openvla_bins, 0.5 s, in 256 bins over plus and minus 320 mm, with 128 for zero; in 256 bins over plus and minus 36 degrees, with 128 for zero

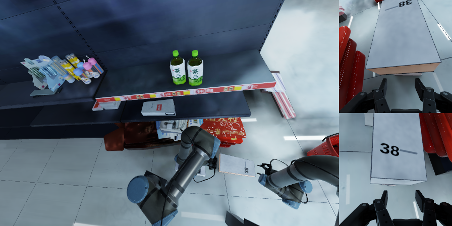R 770 488 1039, -25 11 96, 14 -98 15, 61. L 439 459 1133, 75 28 60, -16 96 -24, 60. Camera 1493, -19 -51 -84

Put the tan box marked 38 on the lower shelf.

126 130 132 128 128 128 175 131 131 131 128 128 128 173
